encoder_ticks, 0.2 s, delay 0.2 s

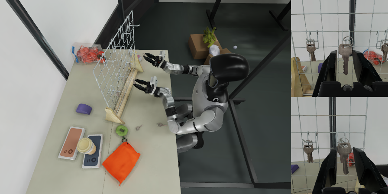R joints -4 -43 -1 -17 39 -11 -23, 349 -268 242, 91 -15 38, -16 -99 -1, 24. L joints -51 7 -48 -3 -23 14 57, 381 -58 242, 95 -15 28, -14 -99 -3, 24. Camera 276 420 885, 6 -52 -85, -99 -11 0
2004,1560,2033,1859,2486,1926,1785,24,1469,2126,1499,2019,1792,2208,2691,24

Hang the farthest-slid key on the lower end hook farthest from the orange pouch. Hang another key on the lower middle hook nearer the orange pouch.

1995,1556,2030,1856,2482,1914,1789,19,1454,2119,1499,2014,1798,2196,2688,19
